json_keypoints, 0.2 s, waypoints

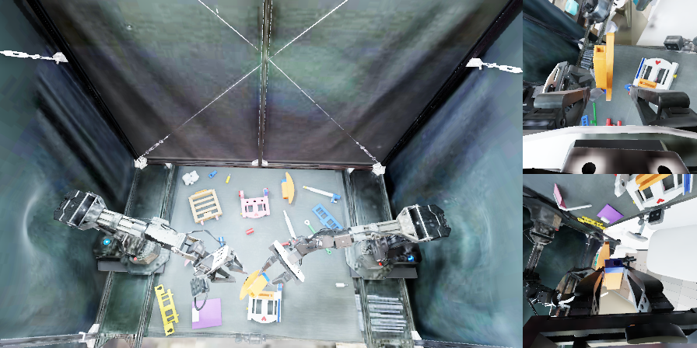R -136 -20 249, -44 73 -52, -74 -63 -26, 33. L -133 60 294, -34 -75 -57, -30 66 -69, 53. Camera -262 9 1215, 47 -1 -88, 2 -100 2
{"right": {"points": [-83.0, -108.0, 311.9, -116.5, -3.7, 256.2, -155.3, -36.7, 242.7]}, "left": {"points": [-92.7, 149.7, 361.6, -144.3, 83.6, 268.4, -122.4, 35.6, 318.9]}}

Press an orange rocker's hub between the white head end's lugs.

{"right": {"points": [-83.2, -108.2, 312.1, -128.7, -14.2, 252.2, -143.4, -26.7, 247.0]}, "left": {"points": [-96.3, 143.0, 357.5, -147.7, 76.4, 264.8, -126.3, 29.3, 314.3]}}
